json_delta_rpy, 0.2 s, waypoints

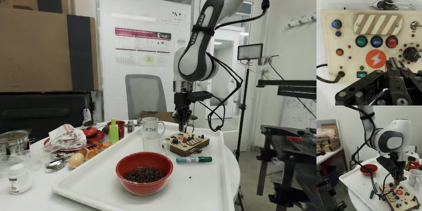R 511 -166 87, -1 0 -100, 39 92 -1, 0. Camera 350 487 312, 38 -91 -17, -92 -39 1

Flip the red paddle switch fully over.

{"arm": {"position": {"x": 5.2, "y": 0.4, "z": -3.4}, "rotation": {"roll": 0.5, "pitch": -0.8, "yaw": -0.7}}}
